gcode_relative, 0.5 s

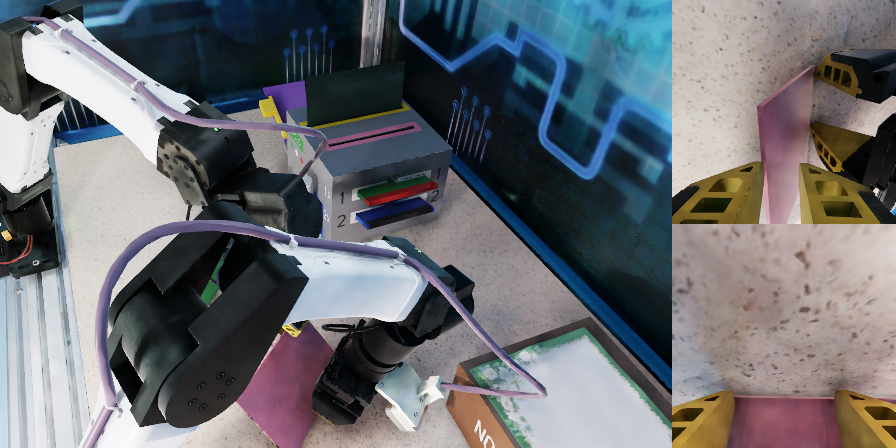R 345 -159 14, -23 29 -93, -76 -65 -2, 55. L 297 -104 94, 23 -29 -93, 60 -71 36, 18. Camera 160 -514 658, 32 67 -67, 91 -41 3

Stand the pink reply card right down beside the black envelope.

T1 G91 G1 X0.0 Y0.0 Z0.0 A0.0 B0.0 C0.0 S54.1
T2 G91 G1 X6.1 Y-6.9 Z5.4 A0.3 B0.0 C0.0 S17.7
